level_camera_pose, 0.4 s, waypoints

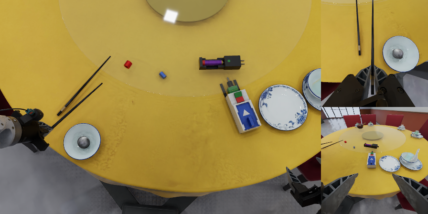R 360 736 89, -24 59 77, 96 1 28, 82. L -342 868 212, 28 92 28, 71 0 -70, 5. Camera 940, 0 95 31, 100 0 0
R590684272476559577596501528082 L414717303528592528571500430005

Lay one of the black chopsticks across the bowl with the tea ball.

L420713288526593525571499430000
